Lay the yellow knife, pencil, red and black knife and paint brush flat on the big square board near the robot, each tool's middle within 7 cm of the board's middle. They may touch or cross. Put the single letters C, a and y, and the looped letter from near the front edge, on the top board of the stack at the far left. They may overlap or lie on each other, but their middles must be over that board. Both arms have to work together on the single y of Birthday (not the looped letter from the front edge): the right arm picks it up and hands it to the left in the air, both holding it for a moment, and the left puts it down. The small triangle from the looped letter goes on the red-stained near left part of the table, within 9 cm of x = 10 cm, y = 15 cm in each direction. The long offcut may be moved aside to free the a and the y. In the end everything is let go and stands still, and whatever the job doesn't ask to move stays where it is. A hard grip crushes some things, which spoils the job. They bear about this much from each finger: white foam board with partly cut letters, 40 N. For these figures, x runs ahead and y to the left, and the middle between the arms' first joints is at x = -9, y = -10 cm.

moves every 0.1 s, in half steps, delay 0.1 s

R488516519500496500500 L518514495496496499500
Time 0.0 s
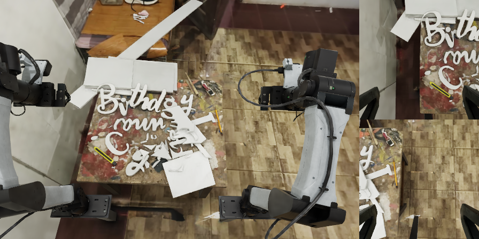C561 R577644347499586551600501500098 L400646347501588547600499500098

R476530539500492500500 L536530490492494498500
R456556571500486500494 L567556478487488494494
R442574591498482499494 L586566471485480494494
R432590603496480499489 L598574464483472493489
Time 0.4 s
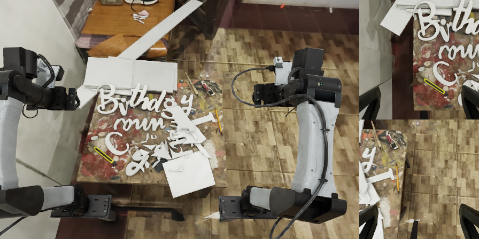C561 R571652358494585552600501508093 L411655345503592539600497498093

R429594606496480499489 L598578464483464493489
R430594605496480499489 L598582464481460492489
R430594605498478499489 L598584464481458492489
R427594606498478499489 L599586466481458492489
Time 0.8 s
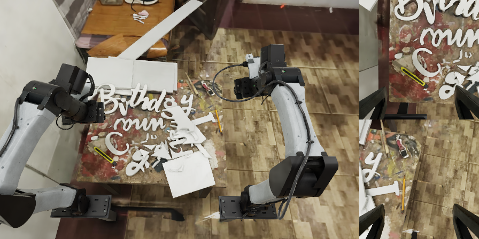C561 R559668378488585551598501520075 L431668338503596528600494508075

R426594605499476498489 L601594469477458493489
R424590609499474498489 L603594468477458493489
R422576617503472497490 L604594466477458493489
R419560626509470498489 L604596464475460493489
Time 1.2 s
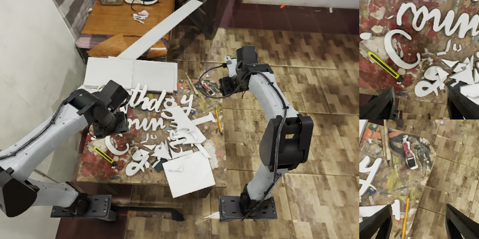C561 R549689395485588544595501531059 L450684334503598517597493522058

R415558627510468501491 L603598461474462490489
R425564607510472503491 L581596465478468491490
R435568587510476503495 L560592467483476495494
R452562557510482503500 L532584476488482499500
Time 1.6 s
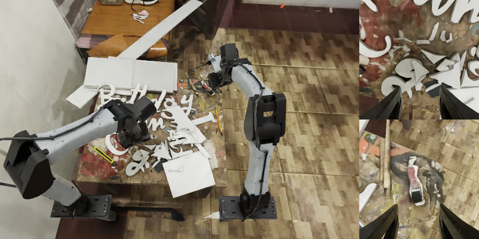C561 R539705411480588542591500542046 L465700330505600508593492536044

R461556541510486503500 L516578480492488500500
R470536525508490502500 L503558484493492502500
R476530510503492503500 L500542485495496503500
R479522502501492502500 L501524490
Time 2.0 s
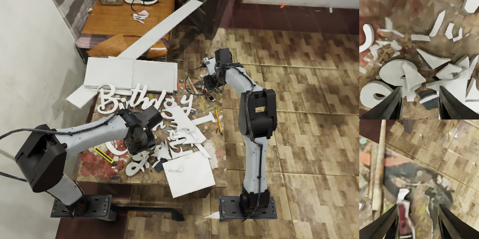C561 R537712416479586546590499544046 L467709329505600506591493540043

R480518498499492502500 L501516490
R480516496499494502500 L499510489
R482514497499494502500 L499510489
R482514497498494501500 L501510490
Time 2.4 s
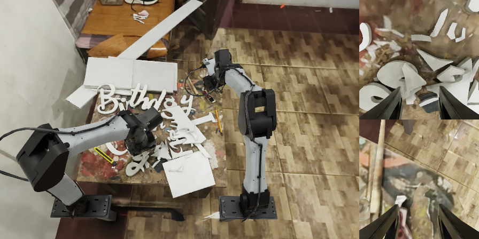C561 R537713417479586546590499544046 L467710329505600506591493541043

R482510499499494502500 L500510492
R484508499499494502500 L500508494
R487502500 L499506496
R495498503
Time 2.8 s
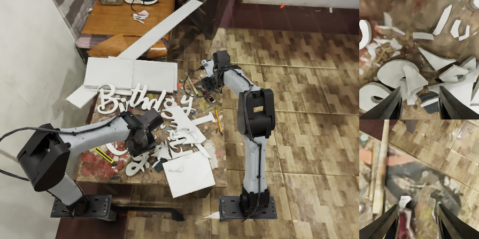C561 R535715416477587544588500547046 L467711328505600505591494541043

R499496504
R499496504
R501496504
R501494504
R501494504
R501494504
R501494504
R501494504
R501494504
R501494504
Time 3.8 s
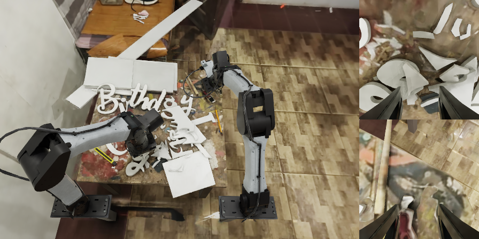C561 R534715416476586544588500547046 L467711327505600505591494541043

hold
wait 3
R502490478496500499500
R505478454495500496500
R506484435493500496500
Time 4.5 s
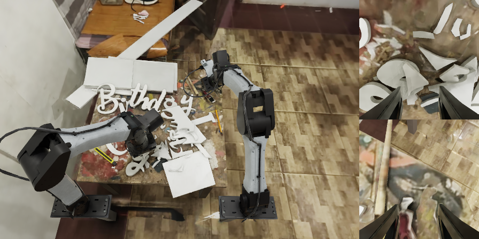C561 R534715416476587544588500547046 L467711327505600505591494541043

R508482423493500494500
R506480445
R504486466
R506488481
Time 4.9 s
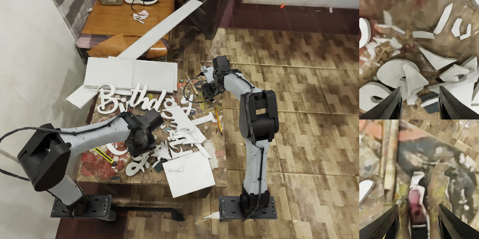C561 R535716407477589539588501548046 L467711327505600505591494541043

R505486483
R504480487
R503478488
R503478488
R503478488
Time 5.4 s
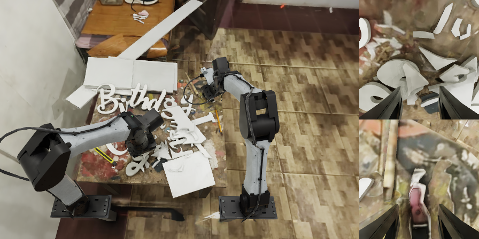C561 R535717406478589539588501548046 L467711327505600505591494541043

R502478492
R503482497
R503494497
R501502496
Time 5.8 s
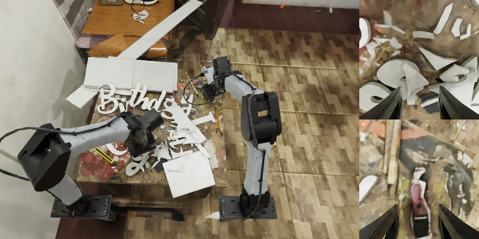C561 R535714405479589541588499548046 L467711327505600505591494541043

R501506498
hold
hold
R502516499496500499500 L499510498495498503500
R502528499494502498500 L497522495493496504500
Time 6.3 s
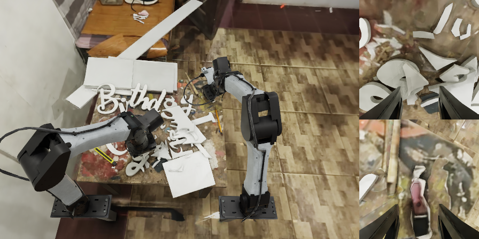C561 R536714405479589541588499547046 L467712327505600505591494541043

R502540499492500498500 L497528497492496506500
R502552499490500497500 L498528499494496505500
R502562499490500497500 L500528500494496505500
R503574497488500497500 L500528500494496505500
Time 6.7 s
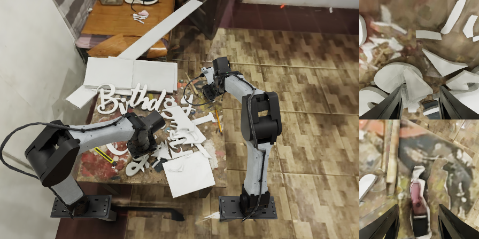C561 R536716405479589541588499547046 L467717327501600501591499542043

R502566494488500497500 L498518499
R502556492488500497500 L500510500
R502546492490500497500 L500508500
R502542492490500499500 L500508500
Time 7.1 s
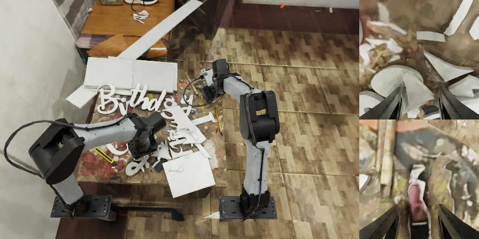C561 R536719405480590540588499547046 L467718327500600500591500542043

R502542492490500499495 L500510500498498501495
R502542494490500499495 L500508500498498501495
R502534494492500500493 L500508500498498501493
R501518498496500499493 L499508502498498501493
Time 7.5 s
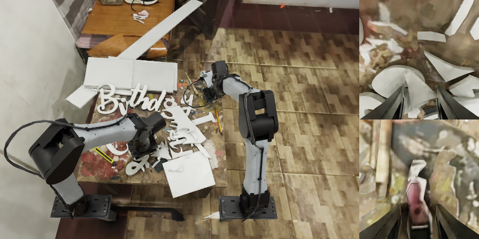C561 R536721405480590538588500547039 L467718327500600500591500542037

R501518498496500499493 L501508502499498502493
R502516499496500499493 L501508502500498500493
R504516499496500499493 L503508503498498499493
R504516499497500497493 L504508501498498499493
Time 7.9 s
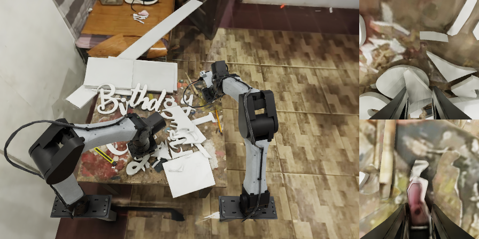C561 R535722405479590537588501548029 L466718327499600500591501542028

R505516497497502497493 L503508503498498499493
R505516497497502497493 L503508503500498500495
R505516497497502497495 L503508503500498500495
R505516497497500497506 L503508503500498500506
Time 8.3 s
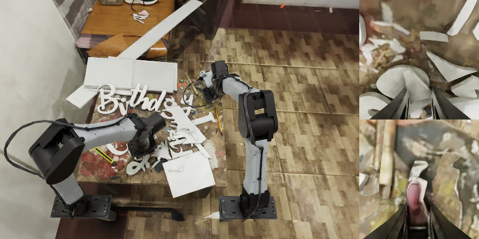C561 R535722405479590537588501548028 L466718327499600500591501542028

R505498504501500498500 L507498506501498496500
R504480509504502499500 L512486510504498493500
R502442515513502500500 L515468513507498490500
R500404521520502502500 L516450515510498486500
R497364495522496502500 L518422518513498483500
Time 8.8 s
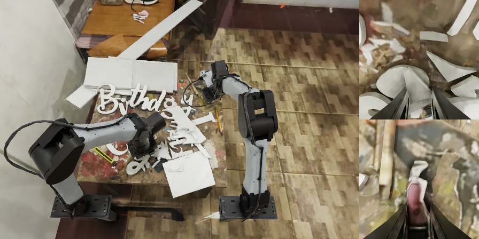C561 R535721405479590537588501548028 L466717327500600500591500542028

R492324471522488502500 L519396520516498480500
R480330427524470505500 L491398510515498484500
R470364389524452505500 L461414499512498489500
R461416355513438504500 L432448484506498495500
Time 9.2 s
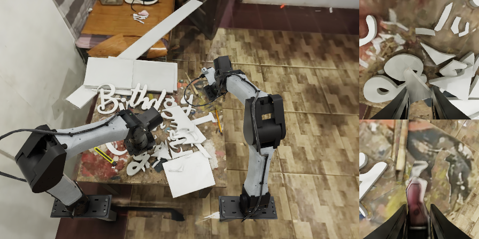C561 R536708397479590538585498553028 L466707326505600504590493542028

R457448346509430505500 L409480476
R458454344509428505500 L399498468499502504500
R458450344510426507500 L397500466497502503500
R456448345512426508500 L401500467499504502500
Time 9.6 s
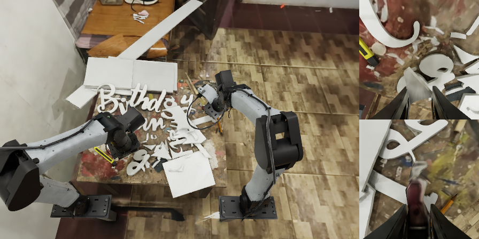C561 R532706371470592526565499576028 L452704322504600504589494545028

R455452347512428510500 L401500467499506502500
R458458344510428509500 L403502468499506502500
R460464345509428511500 L405504468499508502500
R462468345509430511500 L419512470499508502500
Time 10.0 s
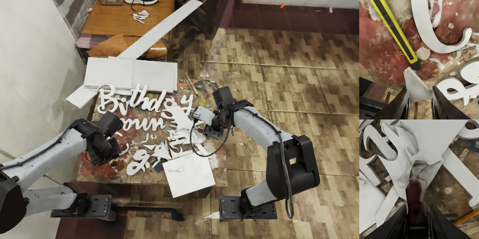C561 R527704341463592510530502595028 L432706315502600502588498547028

R462472345509430511500 L430520475501510502500
R467490370507442512500 L451530482501510502500
R473506392507454512500 L464538487501510502500
R481532430505472512500 L480538498504508501500
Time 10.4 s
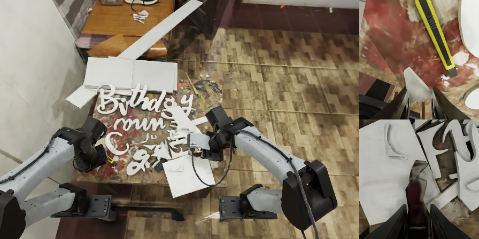C561 R523706319462593497499503600028 L423712311501600500589499546028

R485546458507484512500 L485538500504506501500
R490542478505492512500 L490528499
R493538481501496511500 L490522497
R491526489501496511500 L493516502
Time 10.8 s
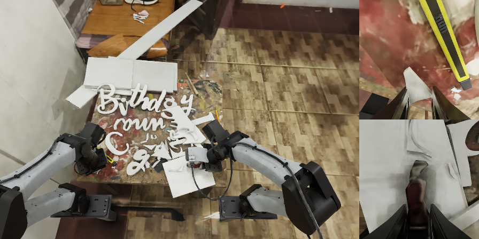C561 R522715315461592497494501600028 L422718310501600501590499543028

R491518487500496508500 L493514504
R491504489501496511500 L493508502
R490494491501496511500 L493502502
R492490491502496509500 L493498502
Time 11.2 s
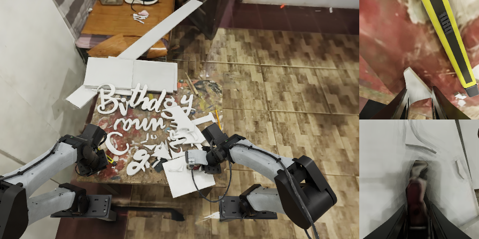C561 R522719315461592496493501600028 L422720310501600500590499543028

R492490491502496509500 L494498505
R492490491502498509500 L494498505
R492490491502498509500 L494498505
R494490492502498509500 L494498505
R493490494502498507500 L495498503
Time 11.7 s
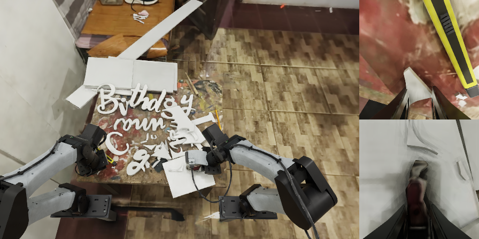C561 R522719314460592496493501600028 L422720310501600500590499543028

R492490500503498505500 L497498503
R493492502
R497494503
R497494503
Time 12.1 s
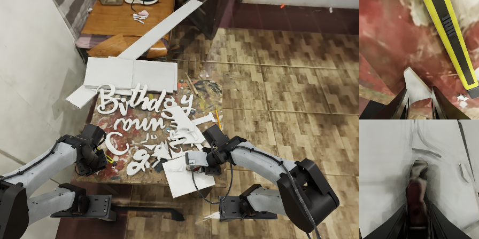C561 R521718313458591496492501600028 L422720310500600501590499543028

R497496503
R499498504
hold
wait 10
R499498502500500500514 L500500500500500500514
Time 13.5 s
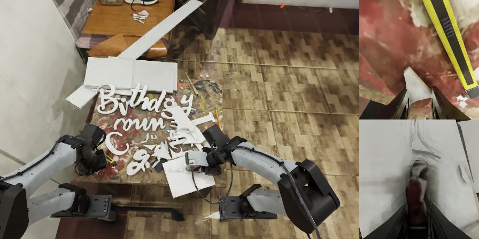C561 R521718313458591496492501600028 L422719311500600501590499543028

R499498502500500500512 L500500500500500500512
R499498502500500500506 L500500500500500500506
hold
hold
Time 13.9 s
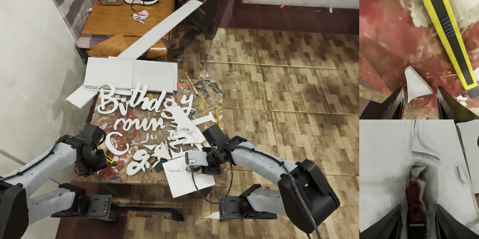C561 R521718314457590497492500600040 L422719311500600501590499543040

hold
R496482505507500506500 L503486511509500496500
R493462510514500510500 L506472521521500494500
R491426524517502513500 L508446521521500494500
R491402537515506513500 L507426512514500496500
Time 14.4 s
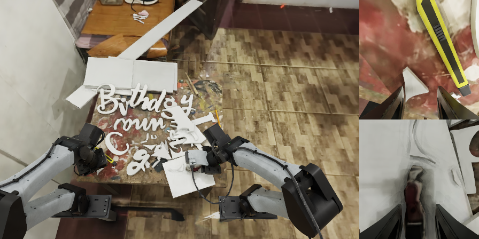C561 R520713315455589500492495600040 L422716313503599510590493543040

R491426587511524512500 L520428510513510498500
R495462630507544510500 L535436514520522495500
R502498649498556508500 L548460508526538497505
R506512650491564508500 L551476504530548498505
